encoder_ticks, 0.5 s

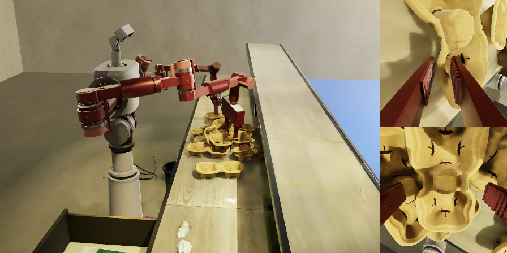R joints 6 115 -7 -28 110 82 24, 523 143 132, -4 22 -97, 45 -86 -22, 91. L joints 35 19 -36 -56 -119 92 25, 431 692 43, 11 -62 -78, -17 -78 60, 18. Camera 515 -1777 851, -10 93 -34, 99 10 0
2112,3352,1969,1732,3303,2976,2323,91,2441,2261,1639,1406,700,3092,2338,18

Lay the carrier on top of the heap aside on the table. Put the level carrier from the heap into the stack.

2080,3353,1989,1727,3255,2964,2328,92,2442,2261,1639,1405,699,3092,2336,16
